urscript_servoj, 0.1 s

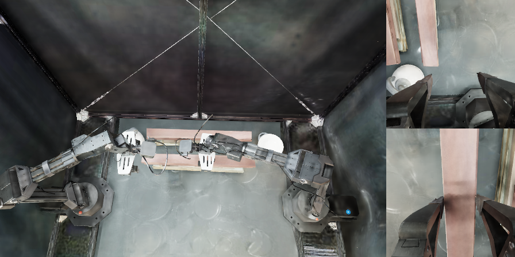R joints -22 17 -3 5 63 -23, 166 -12 143, 0 25 -97, 100 -1 -1, 41. L joints 27 -26 20 -5 83 28, 110 223 277, 0 -25 -97, -100 0 0, 62. Camera -190 11 1251, 41 1 -91, 3 -100 0
servoj([-0.3879, 0.3003, -0.0548, 0.0908, 1.0928, -0.4056]) # right
rq_move(89) # right
servoj([0.4744, -0.4452, 0.3490, -0.0890, 1.4506, 0.4869]) # left
rq_move(2) # left

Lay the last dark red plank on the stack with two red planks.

servoj([-0.4054, 0.3134, -0.0679, 0.1007, 1.0990, -0.4306]) # right
rq_move(141) # right
